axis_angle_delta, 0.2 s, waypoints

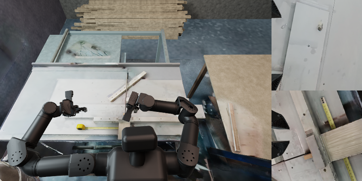R 407 36 166, 19 0 -98, 35 94 7, 26. L 389 446 165, 34 7 -94, 20 -98 0, 108. Camera -108 4 1191, 56 0 -83, 1 -100 0

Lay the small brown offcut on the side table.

right position: -0.7 5.3 -1.5; rotation: -0.23 -0.21 0.95 12.2; gripper: 2.5
left position: 0.0 0.0 0.0; rotation: 0.83 -0.56 0.01 0.1
